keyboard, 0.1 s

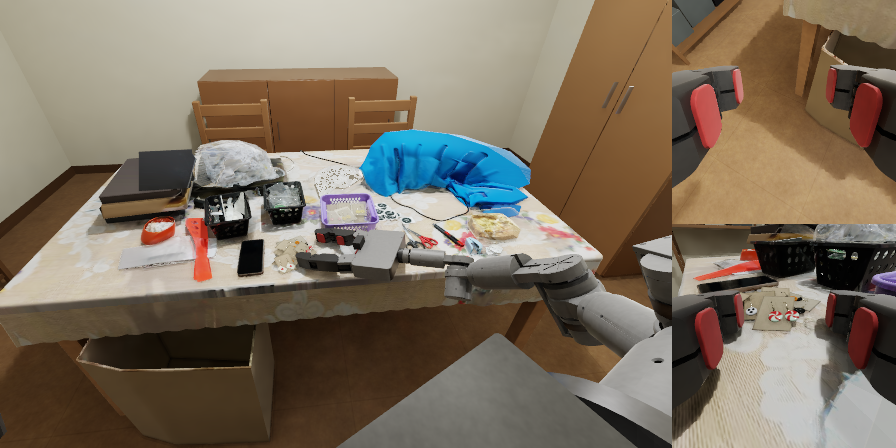R -76 660 783, -90 22 38, 39 1 92, 106. L -705 680 231, -42 69 58, 84 5 55, 106. Base. Head -32 36. Camera 682, 0 59 81, 100 -1 0

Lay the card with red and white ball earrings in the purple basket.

R> a1 s1
